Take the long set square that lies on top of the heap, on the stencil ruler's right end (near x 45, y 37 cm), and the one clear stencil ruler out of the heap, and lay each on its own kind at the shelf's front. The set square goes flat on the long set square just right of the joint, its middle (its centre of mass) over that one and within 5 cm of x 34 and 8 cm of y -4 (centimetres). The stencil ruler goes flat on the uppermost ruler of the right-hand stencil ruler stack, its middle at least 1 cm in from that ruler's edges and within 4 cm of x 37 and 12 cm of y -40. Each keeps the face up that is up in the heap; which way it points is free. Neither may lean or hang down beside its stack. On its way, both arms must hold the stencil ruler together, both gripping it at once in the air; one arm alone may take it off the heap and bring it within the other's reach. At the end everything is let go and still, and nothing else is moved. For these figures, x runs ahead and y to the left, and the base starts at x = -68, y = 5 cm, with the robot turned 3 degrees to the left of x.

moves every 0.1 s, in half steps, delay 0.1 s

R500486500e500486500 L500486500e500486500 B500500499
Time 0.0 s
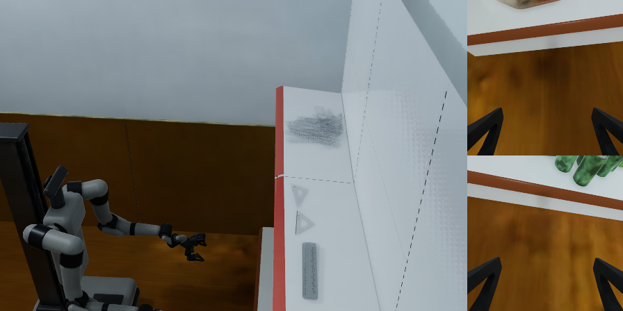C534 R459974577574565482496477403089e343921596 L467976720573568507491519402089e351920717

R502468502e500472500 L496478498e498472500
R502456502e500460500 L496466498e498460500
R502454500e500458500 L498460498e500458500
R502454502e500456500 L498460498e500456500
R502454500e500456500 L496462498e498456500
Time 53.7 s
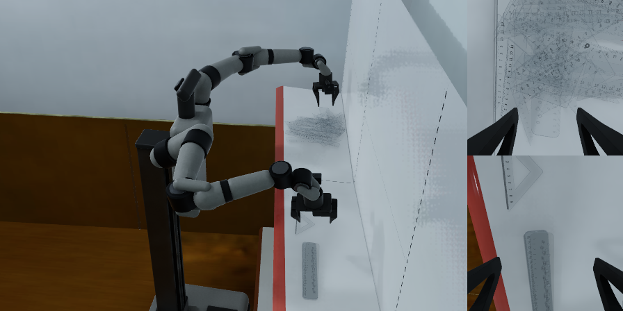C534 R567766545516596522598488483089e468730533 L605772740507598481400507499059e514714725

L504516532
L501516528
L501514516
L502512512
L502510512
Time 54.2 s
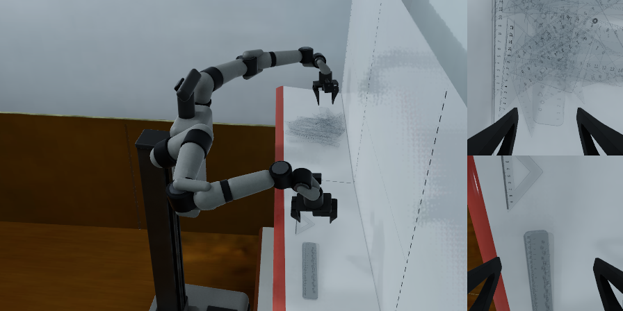C534 R567766545516596522598488483089e468730533 L607773746507598481400507499059e518717723

L501510514
L500512512
L500512512
L500512510
L497510507
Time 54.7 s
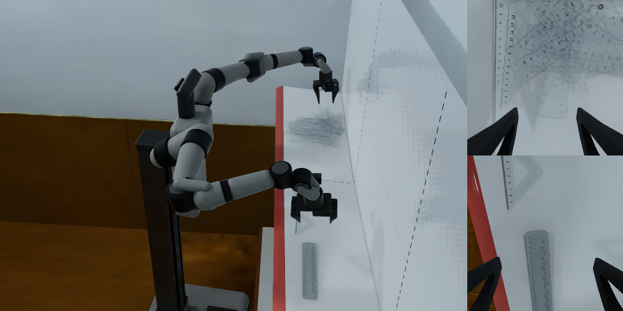C534 R567766545516596522598488483089e468730533 L607774749508598481400508499059e521719722

L496510501
L500506500
hold
hold
L496506501
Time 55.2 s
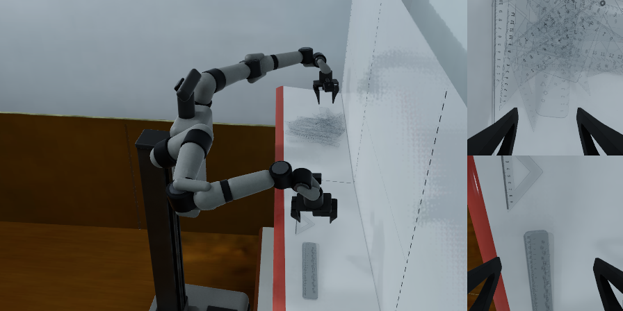C534 R567766545516596522598488483089e468730533 L607774749508598481400507499059e521720722

hold
hold
L502496500
L502496500
hold
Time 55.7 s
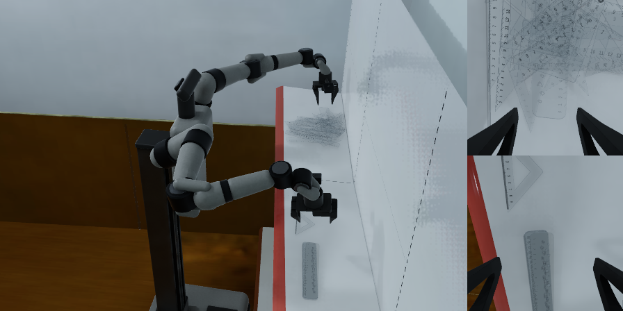C534 R567766545516596522598488483089e468730533 L607776750506598482400506499059e522720722

hold
L502510500500502502500
L502524502501502504500
L496538503502500508500
L494538501502500508500
L498526498
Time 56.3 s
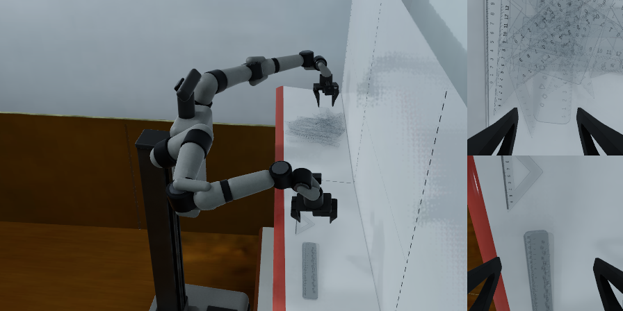C534 R567766545516596522598488483089e468730533 L607781750504598481400504499059e523723722

L498512500
L498508502
L498510502500500502500
L498510502
L498514500
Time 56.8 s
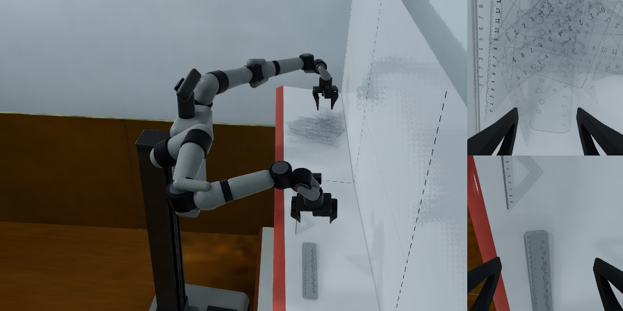C534 R567766545516596522598488483089e468730533 L607783751504598481400503498059e524725722

L498514498
L500510498
L502504498500502500478
L502500500500502500478
L500500500500502500489
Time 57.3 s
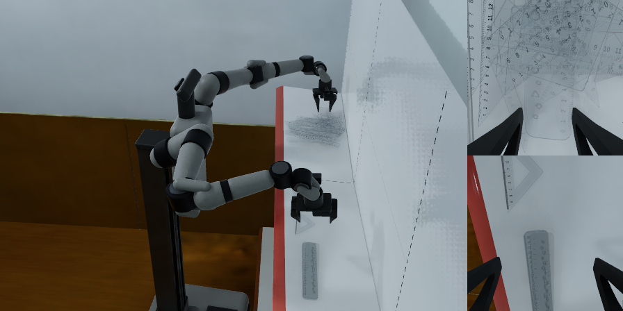C534 R567766545516596522598488483089e468730533 L607785751503598481400503499043e524726722

L498500498500500502495
L500500498502500502495
L500498500500500500495
L502498500500500500505
hold
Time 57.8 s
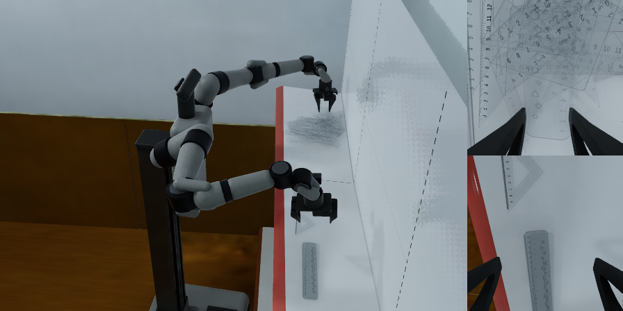C534 R567766545516596522598488483089e468730533 L607785751503598481400503499043e524726722

hold
hold
hold
L498478498
L493460497
L495442493
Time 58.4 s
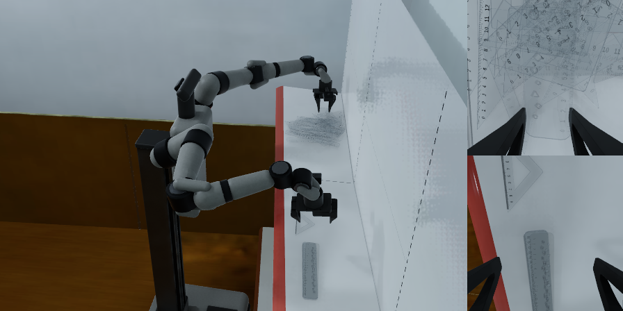C534 R567766545516596522598488483089e468730533 L606784749500598482400501501043e523724722

Re499476504 L497430494
Re499474504 L491442473499498496500
R504488497 L486460450497500496500
R504488497 L496466458497502493500
R500502512 L497472454496502491500
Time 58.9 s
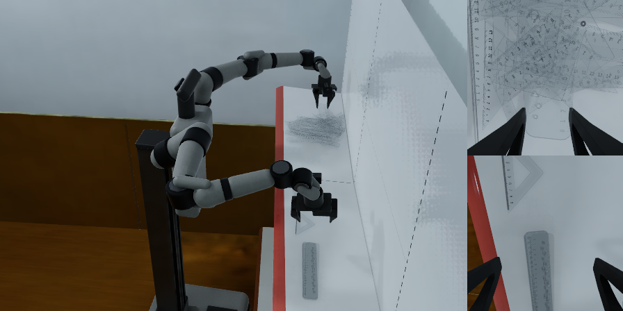C534 R567766545516596522598488483089e468728533 L603776741499598481400500502043e518716723

R503504526 L492488447499500494500
R506502531e507480507 L488492439
R508498543498500500494e512480508 L491488434497502494500
R512492549500500500494 L492486430496504493500
R514490552 L490490437496502493500
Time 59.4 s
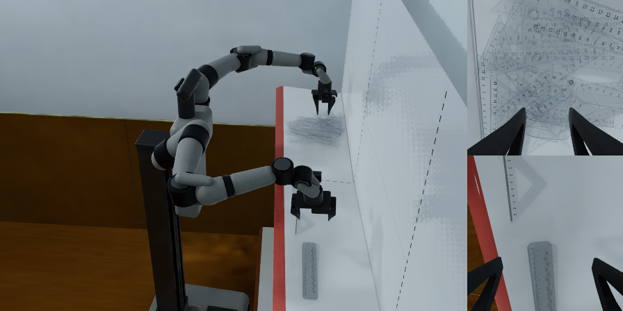C534 R568766552515596522598488482083e470726534 L600775723501598480400502506043e510710725

R509502557 L488492439497500494500
R507506556e520488510 L489492435
R509500555e521484512 L491490433497502494500
R514490552498498498493 L490490431497504494500
R514492552498498498493 L491492433
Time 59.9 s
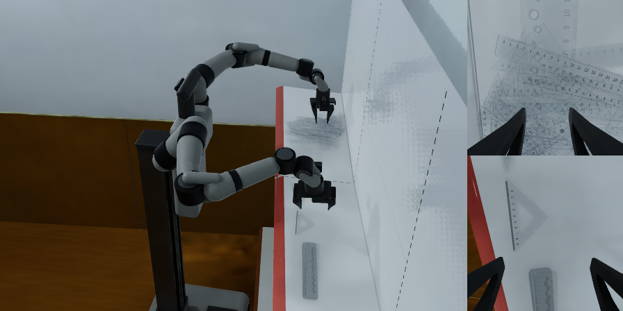C534 R571767564515596522598489482080e475726536 L596775705502598478400504508043e506706725

R509500557 L491494433497502496500
R507504556e525486513 L490494429495502495500
R506500554e526480517 L489496423495504497500
R511492555 L490496427
R512494551500500500493 L490494427497504496500
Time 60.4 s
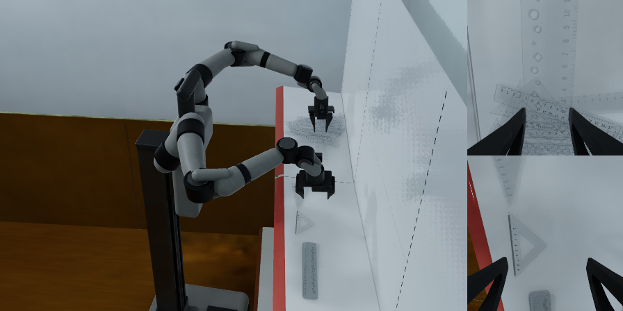C534 R573767578514596522598489483076e481726539 L592776688503597477401505509043e506704724

R510502553500498502493 L489496425497504494500
R508504553e531484521 L490496427497504494500
R510502551e529478523 L488496427
R510494553 L488496427497502496500
R510494553 L489496425497504496500
